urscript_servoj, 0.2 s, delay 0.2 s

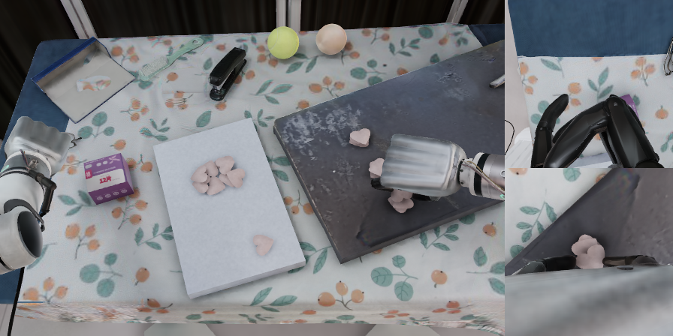R joints 53 -69 -7 -84 -112 46 -11, 374 -163 58, 0 2 -100, 28 96 1, 30, tips -13 96 120, -24 123 139, -27 82 85, -45 82 84, -55 84 61. L joints -74 -69 29 -117 3 74 50, 371 417 105, -13 11 -99, 99 -2 -13, 53, tips 31 87 124, 48 130 135, 39 81 78, 58 80 75, 65 81 53. Camera 21 16 740, 50 8 -86, 4 -100 -7
servoj([0.9201, -1.2056, -0.1262, -1.4726, -1.9462, 0.8033, -0.1994]) # right
rq_move(175) # right
set_thumb([-0.013, 0.096, 0.120]) # right
set_index([-0.024, 0.123, 0.139]) # right
set_middle([-0.027, 0.082, 0.085]) # right
set_ring([-0.045, 0.082, 0.084]) # right
set_little([-0.055, 0.084, 0.061]) # right
servoj([-1.2940, -1.2043, 0.5106, -2.0378, 0.0513, 1.2993, 0.8704]) # left
rq_move(113) # left
set_thumb([0.031, 0.087, 0.124]) # left
set_index([0.048, 0.130, 0.135]) # left
set_middle([0.039, 0.081, 0.078]) # left
set_ring([0.058, 0.080, 0.075]) # left
set_little([0.065, 0.081, 0.053]) # left

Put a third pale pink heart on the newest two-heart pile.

servoj([0.9019, -1.2403, -0.1409, -1.4200, -1.9663, 0.8305, -0.1856]) # right
rq_move(213) # right
set_thumb([-0.013, 0.096, 0.121]) # right
set_little([-0.055, 0.084, 0.062]) # right
rq_move(106) # left
